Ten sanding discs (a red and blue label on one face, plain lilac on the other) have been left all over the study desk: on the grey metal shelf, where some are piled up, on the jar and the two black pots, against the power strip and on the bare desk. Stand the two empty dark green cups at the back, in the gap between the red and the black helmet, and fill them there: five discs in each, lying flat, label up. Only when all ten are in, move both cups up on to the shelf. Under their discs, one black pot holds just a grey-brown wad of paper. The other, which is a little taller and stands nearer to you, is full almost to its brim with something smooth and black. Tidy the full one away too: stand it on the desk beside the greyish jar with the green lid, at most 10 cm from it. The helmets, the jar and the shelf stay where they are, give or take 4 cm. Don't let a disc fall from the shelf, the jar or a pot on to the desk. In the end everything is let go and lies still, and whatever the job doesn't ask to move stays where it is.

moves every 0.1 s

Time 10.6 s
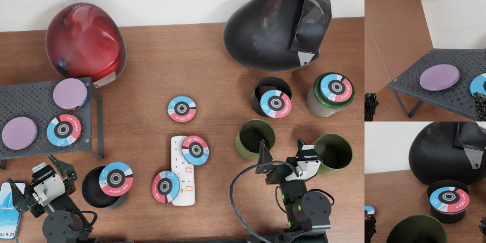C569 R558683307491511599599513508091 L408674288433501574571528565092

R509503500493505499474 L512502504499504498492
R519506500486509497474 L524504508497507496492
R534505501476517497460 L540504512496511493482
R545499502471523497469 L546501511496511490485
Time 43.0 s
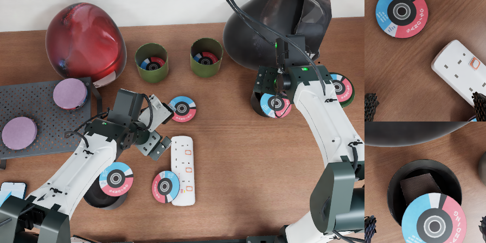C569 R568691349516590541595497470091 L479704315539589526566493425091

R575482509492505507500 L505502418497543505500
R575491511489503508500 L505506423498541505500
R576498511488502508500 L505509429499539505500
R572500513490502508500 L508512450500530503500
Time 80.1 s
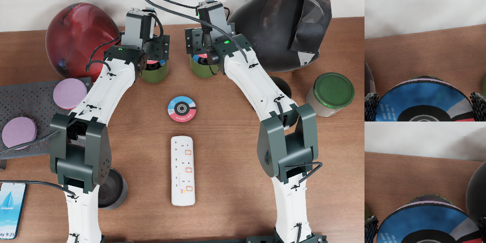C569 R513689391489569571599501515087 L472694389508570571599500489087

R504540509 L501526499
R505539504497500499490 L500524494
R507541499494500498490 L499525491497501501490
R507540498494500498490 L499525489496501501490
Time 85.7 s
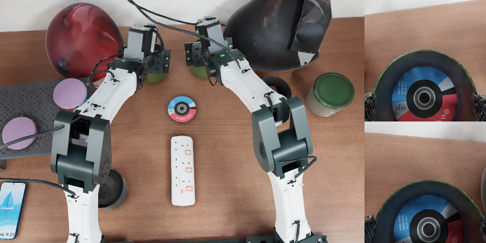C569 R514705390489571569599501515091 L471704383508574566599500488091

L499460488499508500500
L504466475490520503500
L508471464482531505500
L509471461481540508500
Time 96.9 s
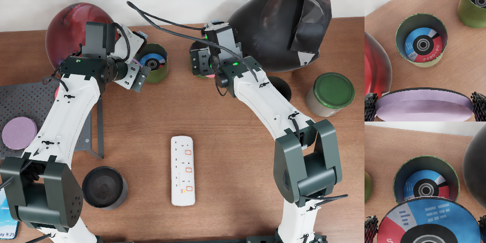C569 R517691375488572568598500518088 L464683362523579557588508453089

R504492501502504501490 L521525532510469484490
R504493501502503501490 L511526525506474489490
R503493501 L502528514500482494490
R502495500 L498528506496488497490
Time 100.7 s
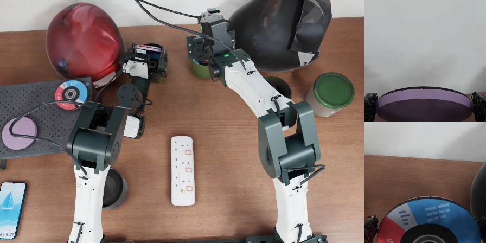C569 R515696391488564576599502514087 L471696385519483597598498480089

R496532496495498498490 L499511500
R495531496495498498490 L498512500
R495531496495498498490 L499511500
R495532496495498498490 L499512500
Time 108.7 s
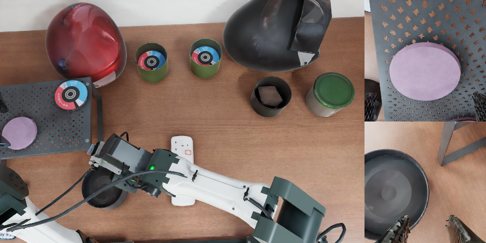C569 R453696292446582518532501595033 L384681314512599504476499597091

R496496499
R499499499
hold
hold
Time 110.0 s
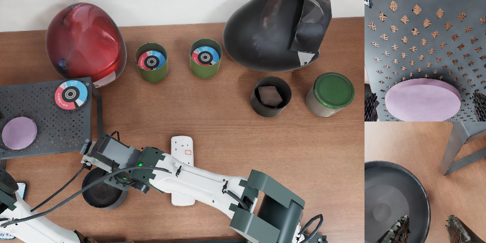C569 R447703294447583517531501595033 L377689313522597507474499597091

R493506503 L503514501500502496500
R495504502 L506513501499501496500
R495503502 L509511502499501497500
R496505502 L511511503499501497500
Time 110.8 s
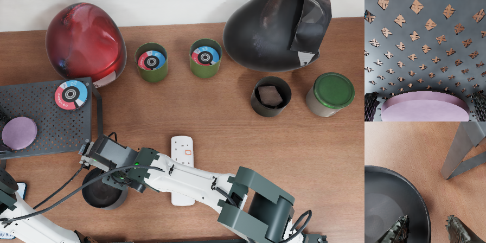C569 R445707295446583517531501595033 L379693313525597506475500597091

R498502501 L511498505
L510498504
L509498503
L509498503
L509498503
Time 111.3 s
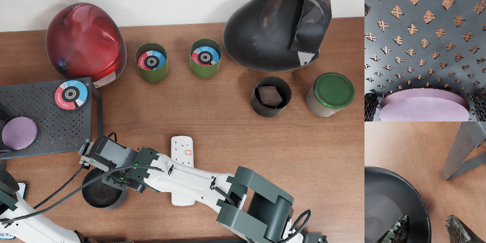C569 R445707295446582517531500595033 L381693314525597506475500597091

L507497503
L504498502
L501498500
L500498500
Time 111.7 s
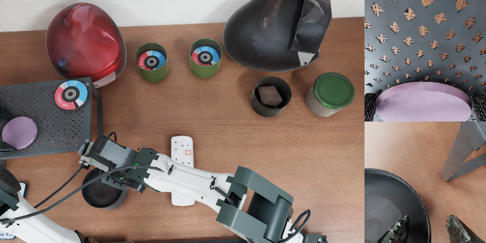C569 R445707295446582517531500595033 L382693314526596506475501597091

L499498500
L499498500
L499498500
L499498500
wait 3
L500502500
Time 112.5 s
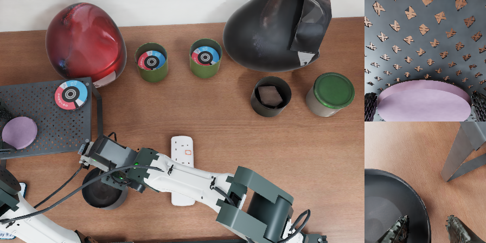C569 R444707295446582517531501595033 L382693314526596506475500597091

L500505500
L500505499
L501505499
L501503499
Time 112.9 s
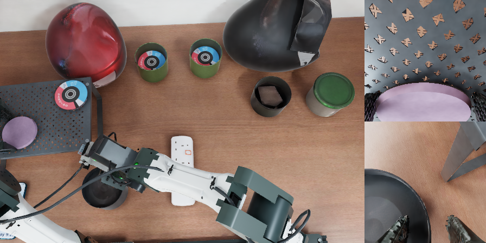C569 R444707295446582517531501595033 L382693315525597507475499597091

L501503499
L501503499
L501503499
L501503499
L500503499
L500503499
L500503499
L500503499
L500503499
L500503499
L500503499
L500503499
L500503499499501500481
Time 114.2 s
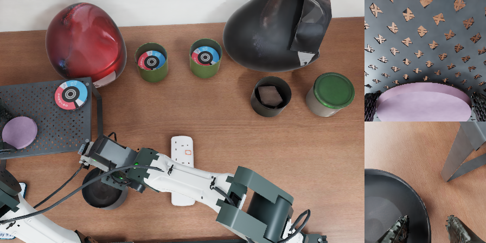C569 R444707295446582517531501595033 L382693314525597507475499597090

L500503499499501500481
L500503500499501500484
L500503500499500500484
L500503500499500500484
L500503500
L500502500
L500502500
L500502500
L500502500
L500502500
L500502500
L500502500
R501501500500500501494 L500502500
R501502500500500501493 L500502500
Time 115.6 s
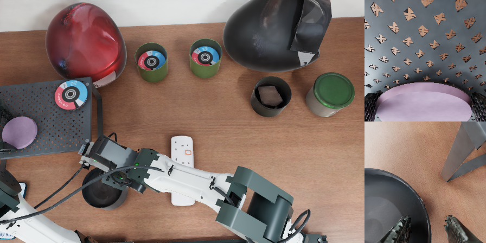C569 R444707295445582517531501595030 L382693314525597507475500597089

R501501500500500500470 L500502500
R500498501501500500474 L500502500
R500498501501500500493 L500502500
L500502500
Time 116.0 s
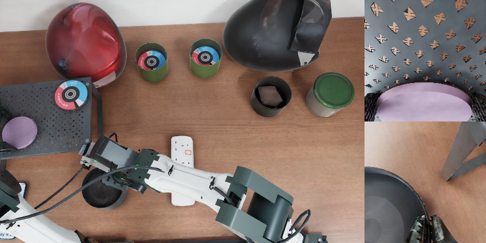C569 R445708295445582517531501595004 L382693314525597507475500597089

hold
L501502500
R500493500 L500502500
R500487500 L500502500
R501477499 L501502500
R502469499 L500502500
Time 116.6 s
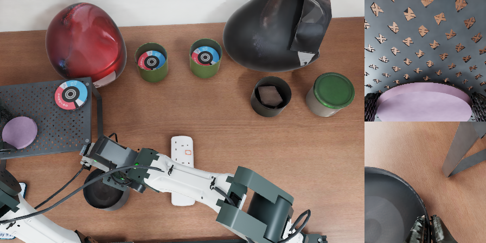C569 R446708294448584516531501595004 L382693314525597507475500597089

R500470500501500503497 L500502500
R496470502502500505497 L500502500
R493470504503500506497 L500502500
R492471504503500506497 L500502500
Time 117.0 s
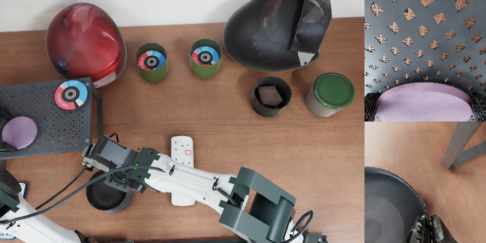C569 R448708293450585515531501595004 L382693314525597507475500597089

R492471504503500507497 L500502500
R492470504503500507497 L501502500
R492473504503500506497 L500502500
R493480504502500505497 L500502500
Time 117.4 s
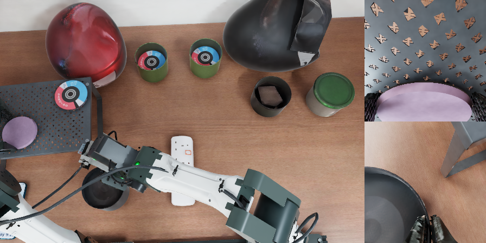C569 R446701294446583517531501595004 L382693314525597507475500597089

R497492502 L500502500
L500502500
R501503500 L500502500
R501503500 L500502500
R501503500 L500502500
R501503500 L500502500
R501503500 L501502500
R501503500 L500502500
R501503500 L500502500
R501503500 L501502500
R501503500 L500502500
R501503500 L500502500
R501503500 L500502500
R502503500 L500502500
R502503500 L500502500
R501503500 L501502500
R501502500 L500502500
R502498500 L501494500
R502494500 L500486500
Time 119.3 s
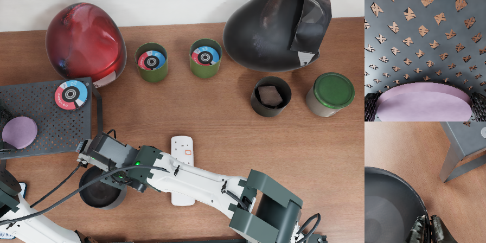C569 R446700294445582517531501595004 L382693314526596506475501597089

R509491502500502499497 L501477502
R515488505500505500497 L498469505502501502490
R528482507501509501497 L511467508502507509490
R539479507501513501497 L525470509501513514490
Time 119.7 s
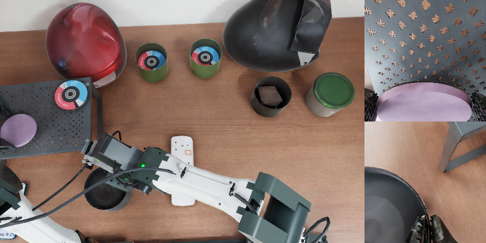C569 R451699293447583518534501594004 L386688315525597502480503598089

R549477511501517501497 L548466509501521522490
R554477513500520501497 L560457508503525529490
R557479513500521501497 L564454510506528532490
R557480512500522501497 L561459514508530532490
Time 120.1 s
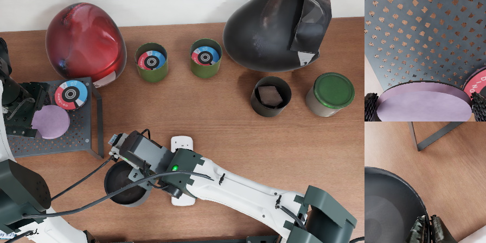C569 R468692295450582527549501587004 L410680321501600499514501599089

R558482511500522500497 L556472522509532530490
R558483512500522500497 L553479529510535527490
R558485512501522500497 L549486537512538524490
R559487512501522500497 L546489543513542521490
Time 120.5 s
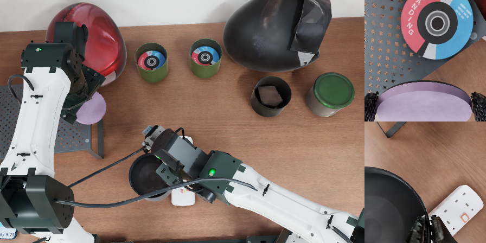C569 R487687297457583537566501575004 L434678333480597516554497584089

R559490511501522500497 L544496546515545520490
R560492512500521500497 L544503548515547519490
R560494511500521500497 L543511547515548518490
R560496510500521500497 L543513548516550517490
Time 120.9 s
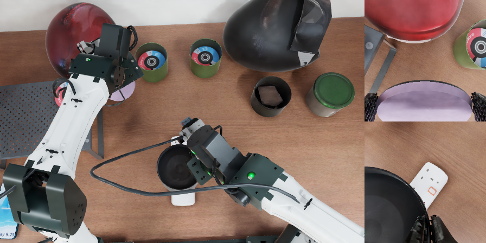C569 R507684300466582545580501559004 L452682352483586549588491547089

R559499508500520500497 L542518546516549516490
R560501508500520499497 L543522544516549514490
R560503508500519499497 L535521533511541511490
R559505507500518499497 L527517523507534508490
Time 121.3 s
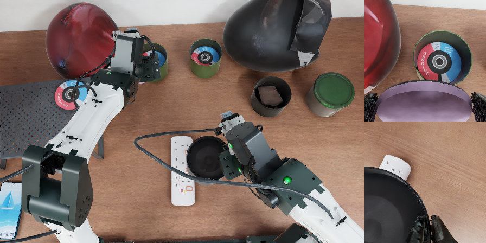C569 R527683303476582552592502539004 L464690367499573568600497504089

R558506506499517499497 L516505513504522505490
R556508504499515499497 L509496508503514502490
R555509503498514499497 L504491504503507501490
R554509502498513499497 L502491505503504500490
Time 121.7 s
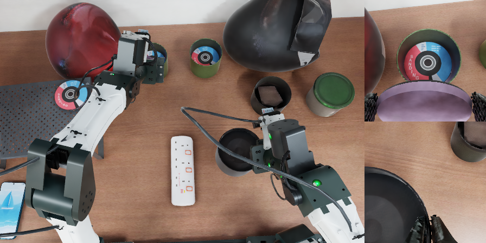C569 R548685306490582557599500517004 L468692369506573568600500491089

R552509502498512499497 L500491504503503500490
R551510502498511500497 L500491504503502499490
R551510503499511500497 L500491504
R550509505499511501497 L499493503
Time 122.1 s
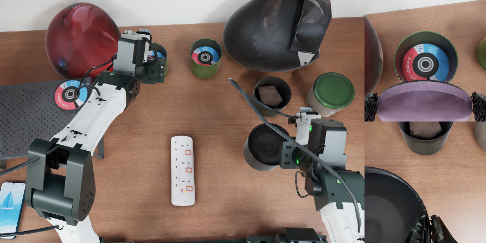C569 R568687307502582558600500497004 L469692369508572569599500488089

R549511505498511501497 L498493503
R549513505498511501497 L498493503
R550512505499511501497 L497493502
R550513505498511502497 L497493502
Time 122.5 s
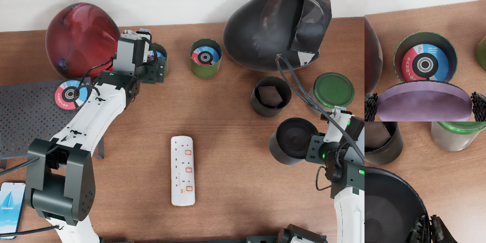C569 R587690309513582556598499478004 L469692369509572569599500488089

R550514505498512502497 L498494502
R551511507499512502497 L499494502
R552507509501513501497 L500494501
R554505510502513501497 L500494501
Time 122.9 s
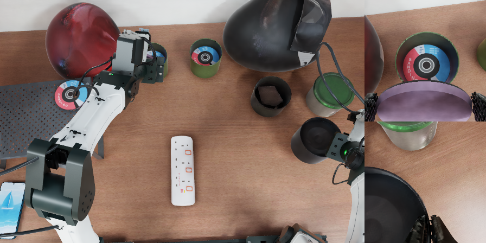C569 R604697310521583551592500462004 L468692369508572569599500488089

R549505510502512500497 L500495501
R543507509502511501497 L500494501
R529508508501507501497 L500495501
R520509506501505501497 L500495501
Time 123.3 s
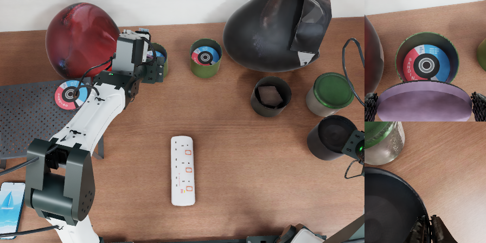C569 R616701312526583549588500453004 L468692369508572569599500488089

R512503505501503500497 L500495501
R508500504 L500495501
R506499502 L500495501
R506499502 L500496501
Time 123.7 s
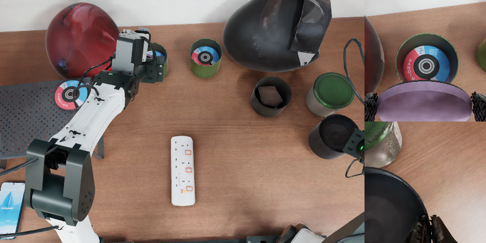C569 R617702312527583550588500452004 L468691369509571569599499488089

R506499502 L500497501
R506499502
R506498502
R505496502
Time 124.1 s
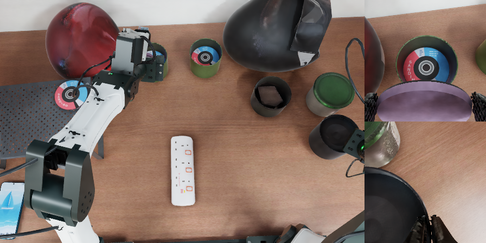C569 R618702312527583549587500451004 L468690370509571570599499488089

R503497502
R502498501
hold
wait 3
R500502500 L502500503506501500490
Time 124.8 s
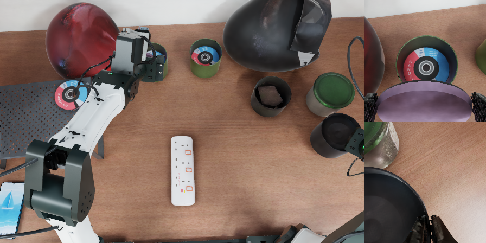C569 R619701313528583549587500451004 L469689371509570571599499488089

R500503500 L505499506512501499490
R500504500 L504506504515501499490
R499506499 L503517499514501500490
R498507498 L503522499514501501490
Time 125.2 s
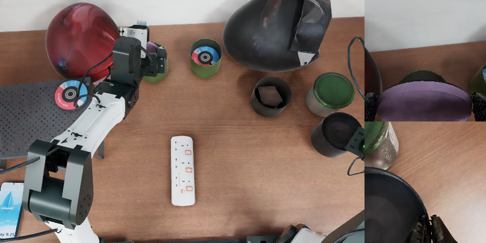C569 R619701314528582550587500451004 L470683376513547587599496488089

R497509497 L502523499513500502490
R496511497 L502525500513500502490
R495513495 L503532501512500503490
R494515494498500502497 L503543502510500503490
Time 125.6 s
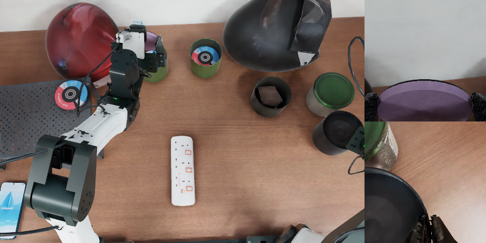C569 R620701315529581551587500451004 L470675380514518597599496487089

R494516494498500503497 L503550502508499504490
R493518493497500503497 L504549503508499503490
R493518492497500503497 L504545504509499503490
R492518492497500503497 L503545505510499503490
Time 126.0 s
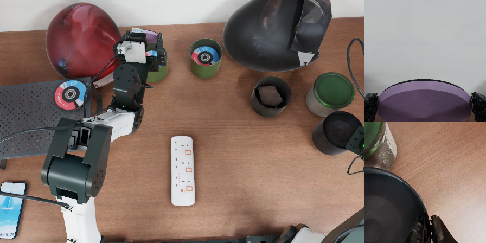C569 R621703315529581551587500451004 L470677383513493599599496487089

R492518492497500503497 L502545507510499503490
R492517492497500503497 L503550507505499503490
R492516492497500503497 L505549505500500503490
R493515492498500502497 L505547502498500503490
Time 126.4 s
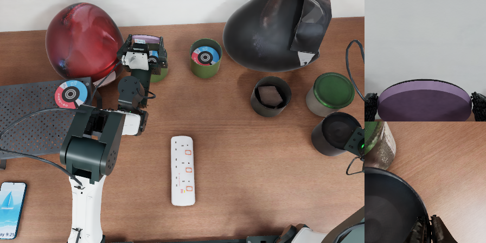C569 R621704315529581551587500451004 L470684385512481598599497488089

R493514493498500502497 L505539501497500503490
R492514492497500503497 L505538500496500503490
R492514492497500503497 L505536500495500503490
R492514492497500503497 L505537500495500503490
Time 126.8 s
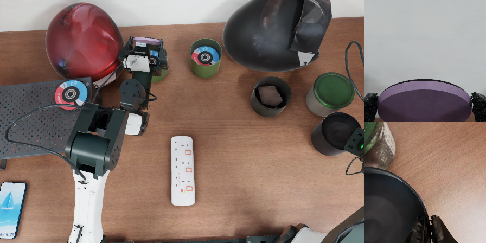C569 R620705315529581551587500451004 L470688386512480597599498488089

R492514492497500503497 L505538499495500503490
R494511494498499502497 L505538498495500503490
R495508495 L505538498495500503490
R495508496 L505535498495500503490
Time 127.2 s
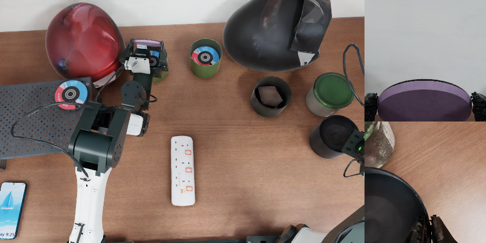C569 R619707313528582550587500450004 L470691387512480597599498488089

R496506497 L505533498495500503490
R498503499 L505530497495500503490
R498502500 L505528497495500503490
L505528497495500503490
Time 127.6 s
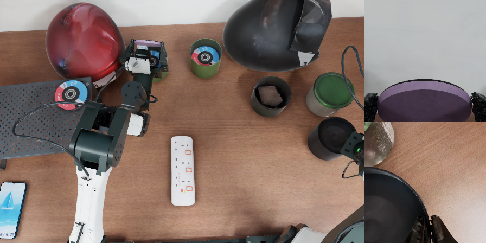C569 R619708313528582549587501450004 L470692387512480597599498488089

L504528497495500503490
L504528497495500503490
L503525497495500502490
L501516498497500501490
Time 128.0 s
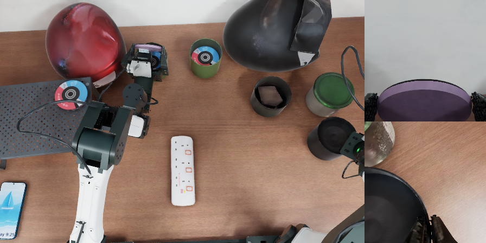C569 R619708313527582550587501451004 L470697387512483598599499488089

L501507498
L501506498
L501505499
L501505499
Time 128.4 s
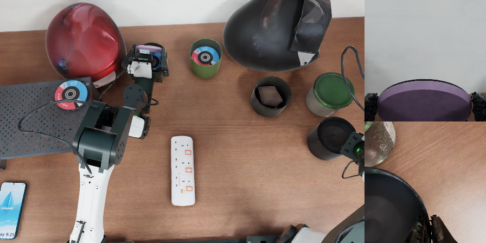C569 R619708313527582550587501451004 L471698386512484598599500488089

L500503499
L500502499
hold
hold
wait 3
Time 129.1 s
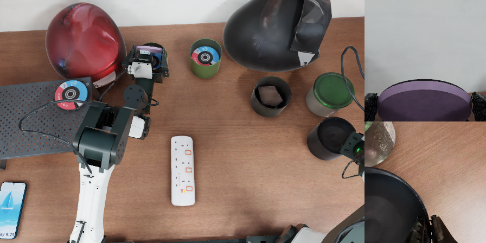C569 R619708313527582550587501451004 L471698386512484598599500488089

L500500500499500500514
hold
hold
hold
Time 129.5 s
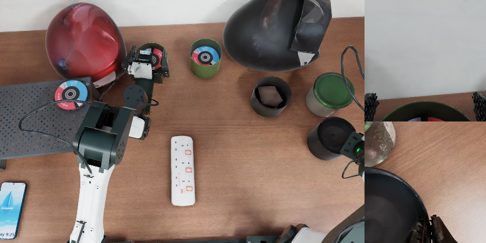C569 R619708313527582550587501451004 L471699386511484598599500488091

hold
hold
hold
L500498500
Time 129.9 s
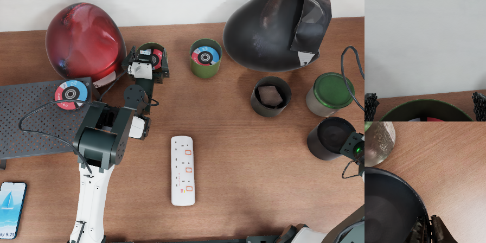C569 R619708313527582550587501451004 L471699386512485598599500488091

L500497500
L500497500
L500497500
L500497500
L500497500
L500497500
L500497500
L500497500
L500497500
L500497500
L500497500
L500497500
L500497500
L500497500
L500497500
L500497500
L500497500
L500497500
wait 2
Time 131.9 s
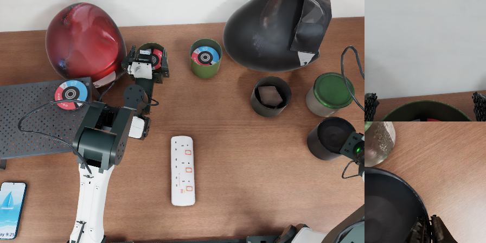C569 R619708313527582550587501451004 L471699386512485598599500488091

hold
hold
R500500500500500500521
R500500500500501500521
R500500500500501500514
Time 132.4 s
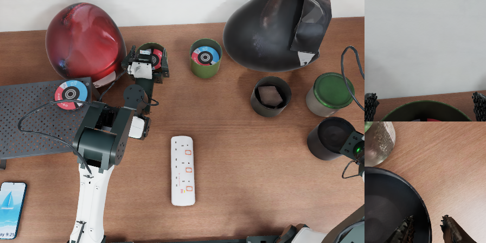C569 R619708313527582550587501451024 L471699386512485598599500488091

hold
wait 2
R501491499 L500491500
R501482498 L500482499
R501469499 L499472496
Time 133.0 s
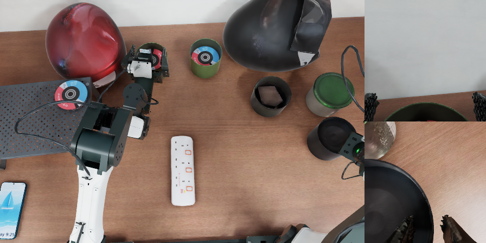C569 R617708311525585547587502451024 L470696386512486598599500488091

R503458502502500497500 L499467492
R505449503505500495500 L499476484498496500500
R503449501505500495500 L500486477493491501500
R488452499506495495526 L498493459483479500500
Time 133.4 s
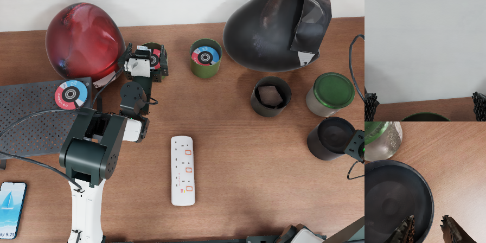C569 R615698309524585547587502451031 L471689379507493599600500493091

R475454499508491494526 L493492444477468499500
R457450498510485494540 L481484440478461496500
R441450498511480494534 L466479444482457493500
R433452496511478495527 L455485452485458490500
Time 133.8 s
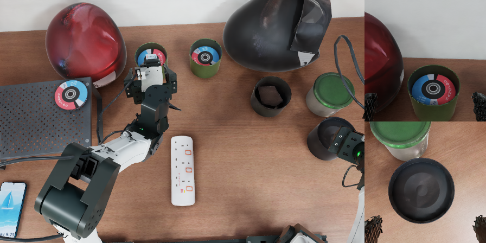C569 R602683307522579557593501463084 L470688359477527594597508521091

R430455494511477496511 L451488458488460488500
R430457493510478497500 L451484468492462485500
R432455493511478498500 L453476475496464482500
R436451494512481499500 L453473484498463477500
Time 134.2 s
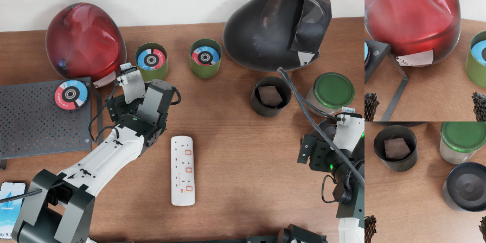C569 R577672304506573568600501490091 L454688343449552568584516551091

R441449493512484499500 L449475490497460475500
R456457493510489499500 L449478499496457469500
R471465494508495499500 L453487505494456465500
R489478496505500499500 L458499512493456462500
